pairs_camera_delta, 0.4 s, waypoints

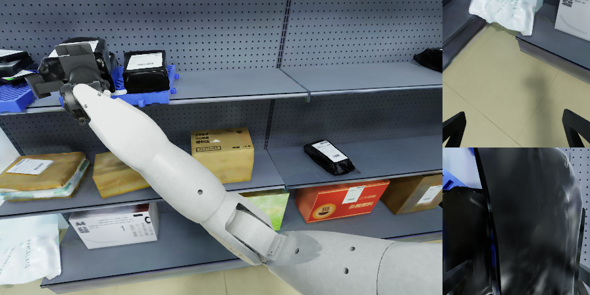R -348 -201 554, -48 -53 70, 0 -79 -61, 89. L -489 533 536, -60 19 78, 72 -29 63, 90. Base. Head -44 37. Camera 275, 0 -80 -60

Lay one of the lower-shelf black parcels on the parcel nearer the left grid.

R: position x=+17 y=+28 z=-44 rotation rx=-1.6 ry=-1.2 rz=-1.8 grip=+1 | L: position x=+0 y=+0 z=+0
